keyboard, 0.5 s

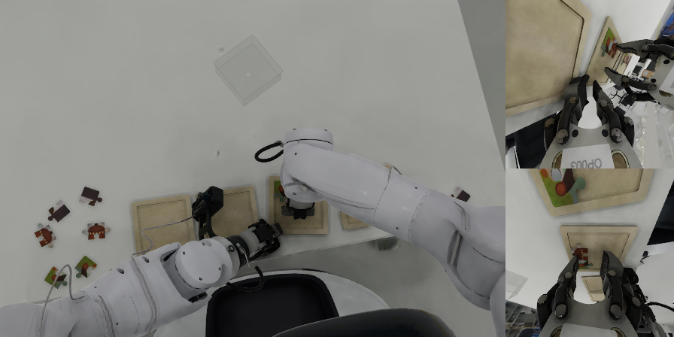R 83 1375 291, 0 100 1, 0 1 -100, 40. L 40 1375 228, 59 70 41, 58 -71 40, 6. Camera 1392, 0 97 24, 100 0 0

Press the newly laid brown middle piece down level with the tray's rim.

R> a4 r5 w7 L> z2
